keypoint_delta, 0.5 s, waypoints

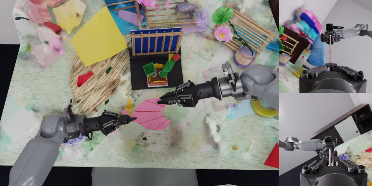R 67 1015 275, -95 26 -15, 0 52 85, 14. L -16 1087 233, 98 -18 11, 0 -52 -85, 2. Camera 1326, 0 96 28, 100 0 0

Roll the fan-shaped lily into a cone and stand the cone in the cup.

R492501499499508511499492486 L500500500500502504500497496
